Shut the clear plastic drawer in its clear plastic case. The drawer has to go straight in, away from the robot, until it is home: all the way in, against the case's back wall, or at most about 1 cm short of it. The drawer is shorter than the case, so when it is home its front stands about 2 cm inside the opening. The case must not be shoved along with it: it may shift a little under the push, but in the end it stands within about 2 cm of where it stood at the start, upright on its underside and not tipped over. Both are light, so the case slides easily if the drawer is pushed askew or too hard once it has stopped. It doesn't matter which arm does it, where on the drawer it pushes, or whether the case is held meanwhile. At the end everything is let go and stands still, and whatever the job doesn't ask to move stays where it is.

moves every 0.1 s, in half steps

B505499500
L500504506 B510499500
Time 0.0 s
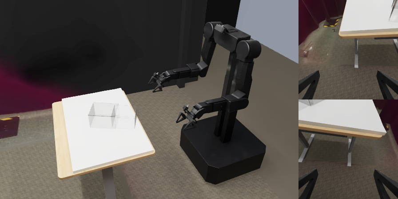C534 R501785710419553475463486592099e608762761 L550781584424551458459513590099e662761625

R500498496 L500504506 B515498499
R502498496 L500504506 B519498500
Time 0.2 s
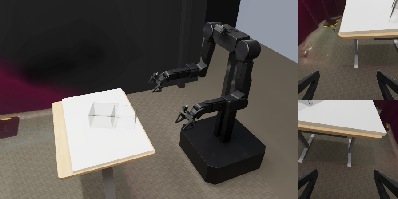C534 R500785710419553475463486592099e606762760 L549781584424551458459513590099e660761624

L500504506 B520497500
L500504506 B520497500
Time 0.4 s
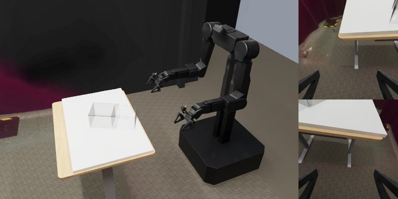C534 R497785709419553475463486592099e604762759 L546781583424551458459513590099e658761623

L500504504 B520496500
B520496500
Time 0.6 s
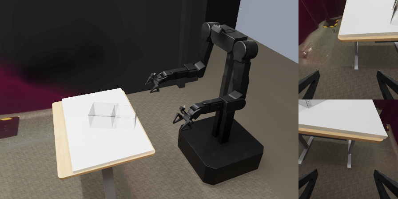C534 R495785708419553475463486592099e602762759 L544781582424551458459513590099e655761623

B520496500
B520497500
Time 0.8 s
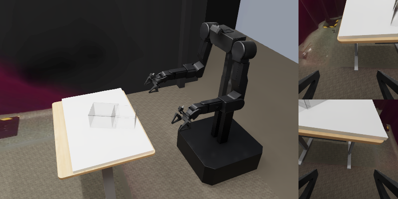C534 R493785708419553475463486592099e599762758 L542781582424551458459513590099e653761622

B521497500
B521497500
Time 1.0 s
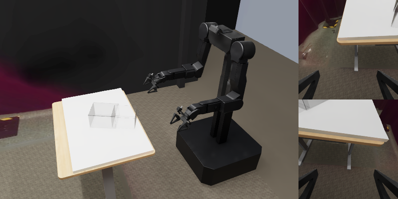C534 R490785707419553475463486592099e597762757 L539781581424551458459513590099e651761621

B521497500
B521496500
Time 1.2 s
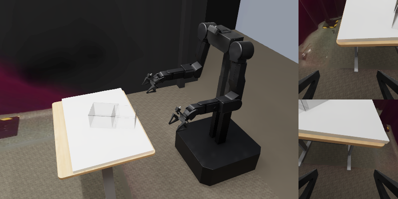C534 R489785706419553475463486592099e595762757 L538781580424551458459513590099e649761621

B520496500
B520496500
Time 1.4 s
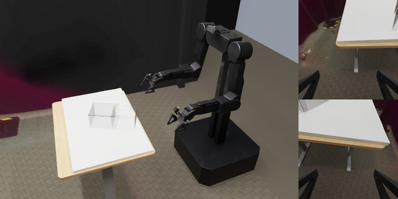C534 R486785705419553475463486592099e592762756 L535781580424551458459513590099e646761620

B520496500
B520497500
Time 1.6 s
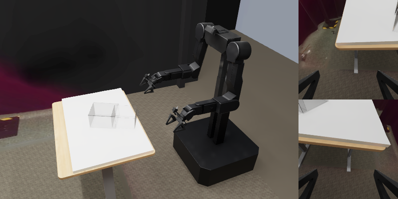C534 R483785705419553475463486592099e590762755 L532781579424551458459513590099e644761619

B520497500
B520497500
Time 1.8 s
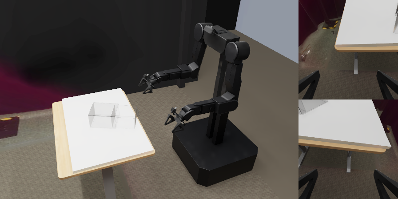C534 R481785704419553475463486592099e588762755 L530781578424551458459513590099e641761619

B520496500
B520496500
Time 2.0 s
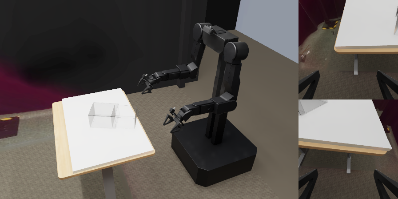C534 R479785704419553475463486592099e585762754 L528781578424551458459513590099e639761618

B521496500
B521497500
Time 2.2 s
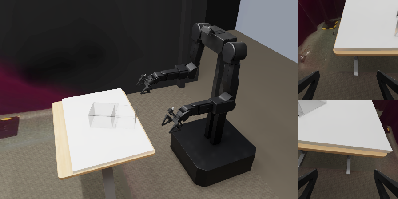C534 R476785703419553475463486592099e583762753 L525781577424551458459513590099e637761617

B521497500
B521497500
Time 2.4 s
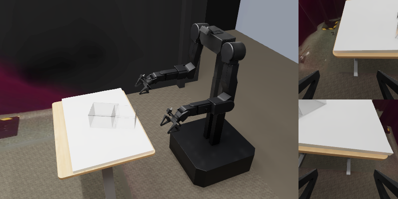C534 R474785702419553475463486592099e580762753 L523781576424551458459513590099e634761617

B520496500
B520496500
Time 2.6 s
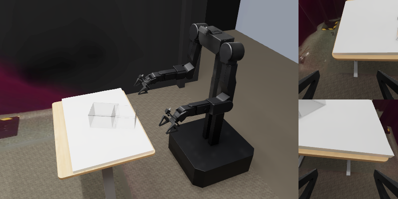C534 R471785701419553475463486592099e578762752 L520781576424551458459513590099e632761616

B520496500
B520497500
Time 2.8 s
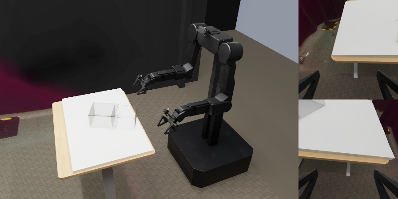C534 R469785701419553475463486592099e576762751 L518781575424551458459513590099e629761615

B520497500
B520497500
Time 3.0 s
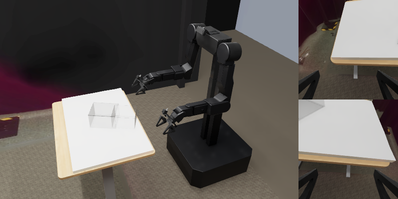C534 R467785700419553475463486592099e574762751 L516781574424551458459513590099e628761615

B520496500
B520496500
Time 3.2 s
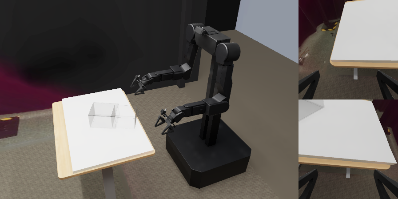C534 R464785699419553475463486592099e571762750 L513781574424551458459513590099e625761614

B521496500
B521496500
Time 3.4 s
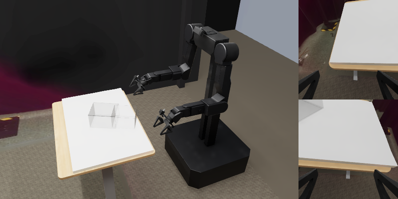C534 R462785699419553475463486592099e569762749 L511781573424551458459513590099e622761613

B521497500
B521497500
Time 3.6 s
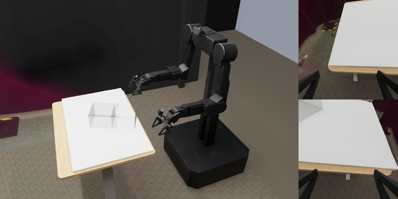C534 R460785698419553475463486592099e566762749 L509781572424551458459513590099e620761613

B520497500
B520497500
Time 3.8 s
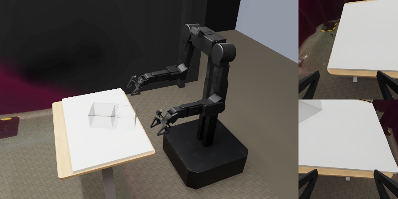C534 R457785697419553475463486592099e564762748 L506781571424551458459513590099e618761612

B520496500
B520496500
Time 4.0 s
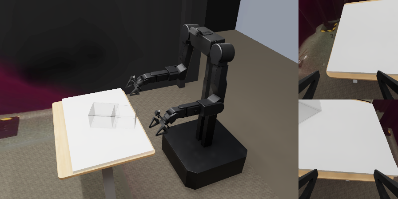C534 R455785697419553475463486592099e562762747 L504781571424551458459513590099e615761611

B520496499
B520496499
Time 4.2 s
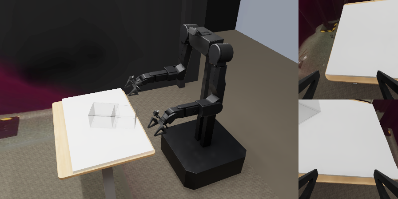C534 R453785696419553475463486592099e559762747 L502781570424551458459513590099e613761611

B521497500
B521497500
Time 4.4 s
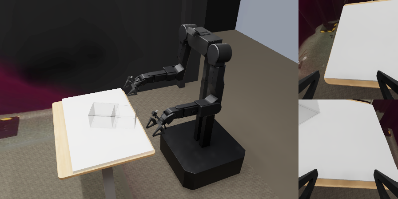C534 R451785696419553475463486592099e558762746 L500781570424551458459513590099e611761610

B521497500
B521497500
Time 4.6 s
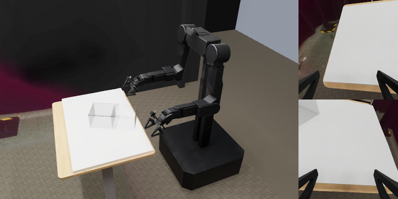C534 R448785695419553475463486592099e554762745 L497781569424551458459513590099e608761609

B520496500
B520496500
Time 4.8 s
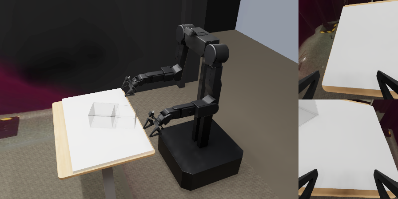C534 R445785694419553475463486592099e552762745 L494781568424551458459513590099e606761609

B520496500
B520496500
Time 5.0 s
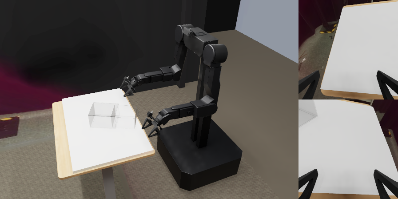C534 R443785694419553475463486592099e550762744 L492781568424551458459513590099e603761608

B515497500
B510498500
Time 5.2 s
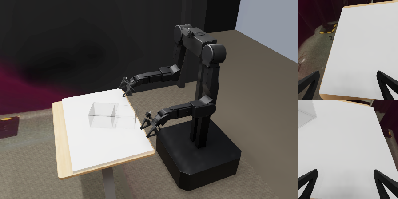C534 R441785693419553475463486592099e548762744 L490781567424551458459513590099e601761608

B506498500
hold
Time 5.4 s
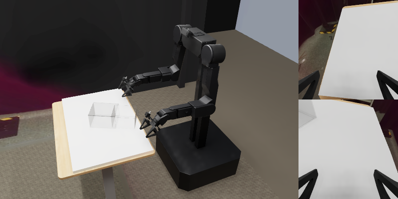C534 R440785693419553475463486592099e547762743 L489781567424551458459513590099e601761607

hold
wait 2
L503500529503508503493
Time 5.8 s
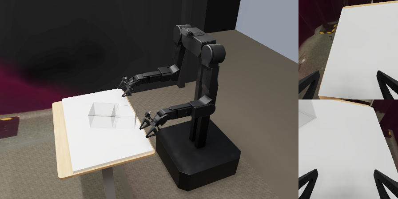C534 R440785693419553475463486592099e547762743 L489781567424550459459512591098e601761607

L508502560503518508493
L515508569504518506495
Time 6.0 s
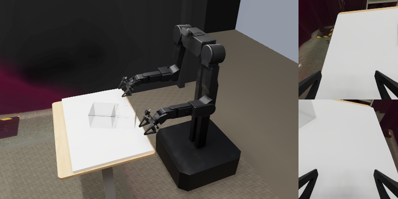C534 R440785693419553475463486592099e547762743 L487778571419546463464511593092e601761608

L530528579506518502492
L531532586507522503492
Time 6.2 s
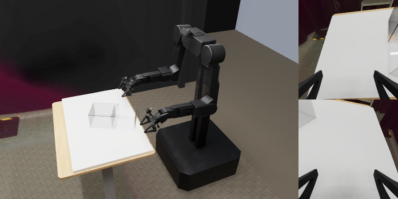C534 R440785693419553475463486592099e547762743 L488779578416544469470509595086e604762609

L527528582506520502495
L524524579506518502492
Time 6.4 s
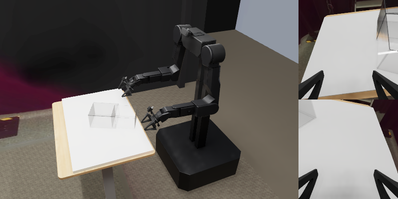C534 R440785693419553475463486592099e547762743 L489780584413543475476508597082e607762610

L521522586507520503492
L522524583507520503495
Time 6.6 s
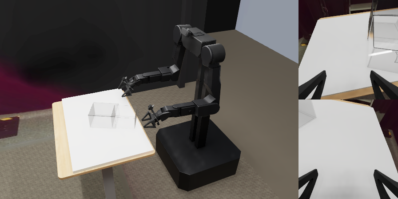C534 R440785693419553475463486592099e547762743 L489780590410540481482507598076e609762611

L521526586507520503492
L520526584507520503492
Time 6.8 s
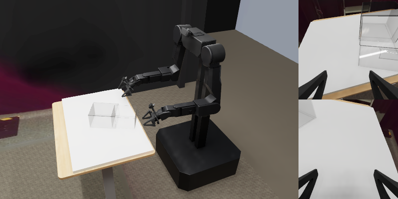C534 R440785693419553475463486592099e547762743 L489780597408538488489506599070e610762611

L519524581508518501495
L520524556507510499500
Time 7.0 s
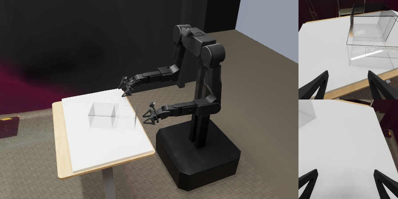C534 R440785693419553475463486592099e547762743 L489781601407537492493505600068e610762612

L518520551507508499492
L516520550506510500492
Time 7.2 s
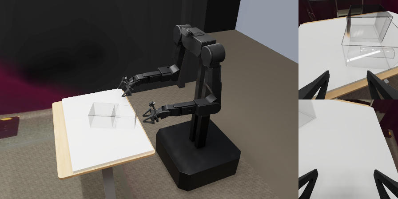C534 R440785693419553475463486592099e547762743 L488781603407536494495504600065e611762612

L517522554507510499495
L520528547506508496500
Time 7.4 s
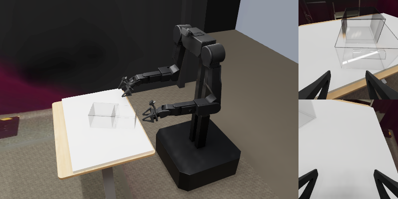C534 R440785693419553475463486592099e547762743 L488780607406534497498504600060e610762612

L520528541506508496500
L522528537506506496500
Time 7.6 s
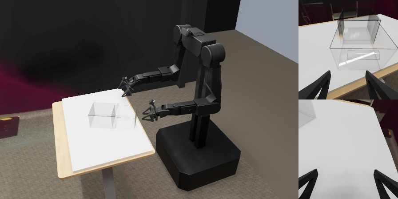C534 R440785693419553475463486592099e547762743 L487780609405532500501503600060e610762613

L520528534506504496500
L522530537506506496500
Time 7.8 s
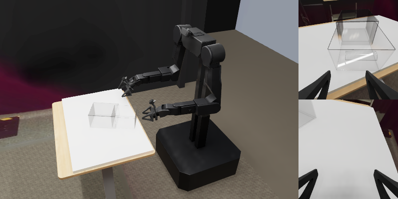C534 R440785693419553475463486592099e547762743 L487779610405531501502503600060e610762613

L521532539505506493500
L522534531506504492500
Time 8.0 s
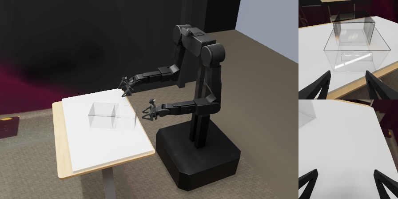C534 R440785693419553475463486592099e547762743 L487779612405530503504503600060e610762613

L522532524505502493500
L522532520505502493500
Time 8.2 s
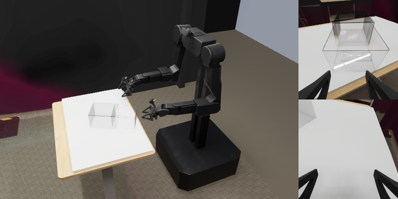C534 R440785693419553475463486592099e547762743 L487779613405530503504503600060e610762613

L524534521506502492500
L523532518504502491500
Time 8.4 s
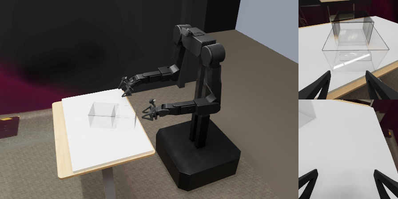C534 R440785693419553475463486592099e547762743 L487780613405531504505503600060e611762613

L523530518503500493500
L517524516504500495500
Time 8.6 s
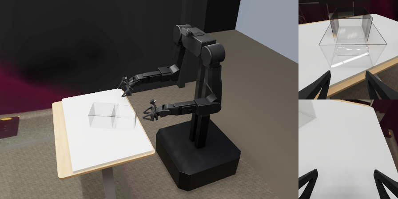C534 R440785693419553475463486592099e547762743 L489782614405532504505502600060e612762614

L509514510
hold
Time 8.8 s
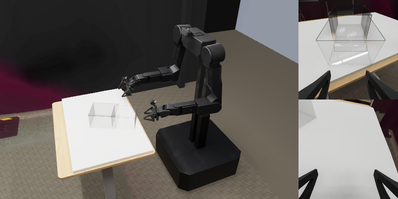C534 R440785693419553475463486592099e547762743 L490784615406533504505501600060e612762614

hold
hold
L481514503
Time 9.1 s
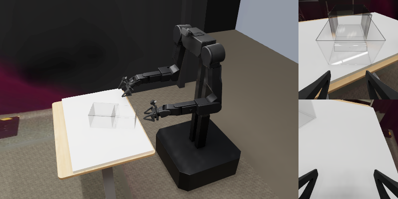C534 R440785693419553475463486592099e547762743 L490784615406533505505500600060e612763615

L463530506
L442536509
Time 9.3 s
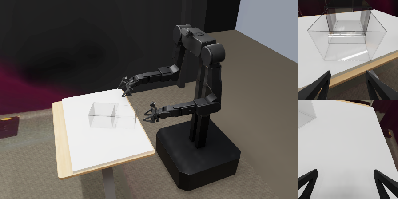C534 R440785693419553475463486592099e547762743 L490789617406535505505499600060e612763616

L422514500497502501500
L399474487494502508500
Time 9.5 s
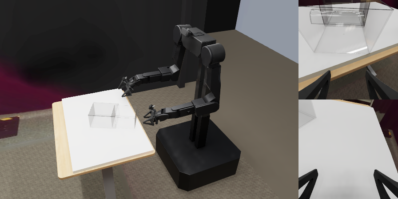C534 R440785693419553475463486592099e547762743 L487797620408539506505497600060e607763617

L390448479492500514500
L386446483493500512500
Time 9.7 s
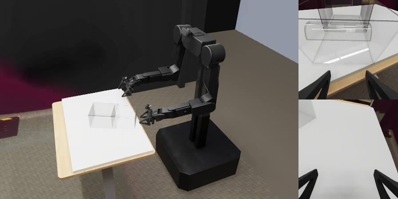C534 R440785693419553475463486592099e547762743 L482796619408538506505498600060e603764616

L382454486494500508500
L401450483494500510500
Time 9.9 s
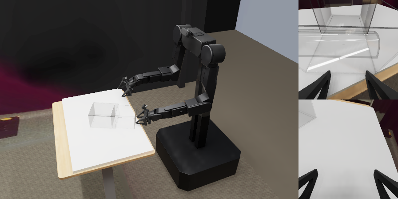C534 R440785693419553475463486592099e547762743 L476797620408538506505497600060e596764617

L400448480494500510500
L395452483494500510500
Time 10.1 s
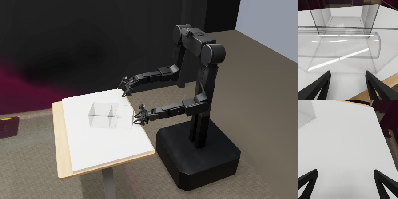C534 R440785693419553475463486592099e547762743 L470798620408538506505497600060e591763616

L403448484494502510500
L396440485495502511500
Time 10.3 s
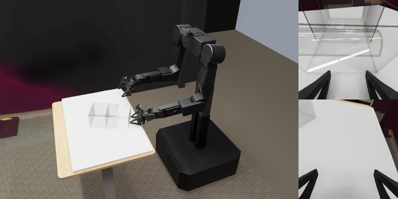C534 R440785693419553475463486592099e547762743 L465797621408538506505497600060e584762616

L393446482494500510500
L403446484494500510500
